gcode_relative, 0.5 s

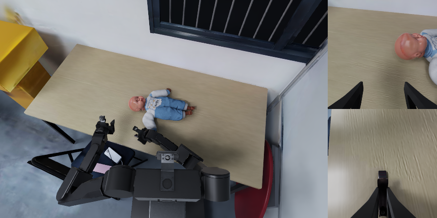R 387 212 25, 28 61 -74, 91 -42 0, 10. L 418 381 208, 90 -8 -43, -9 -100 0, 55. Camera -131 -4 1321, 50 3 -87, 2 -100 -2

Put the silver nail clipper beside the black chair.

T1 G91 G1 X0.3 Y0.8 Z0.3 A0.1 B-0.2 C0.3 S36.2
T2 G91 G1 X0.0 Y0.0 Z0.0 A0.0 B0.0 C0.0 S54.8
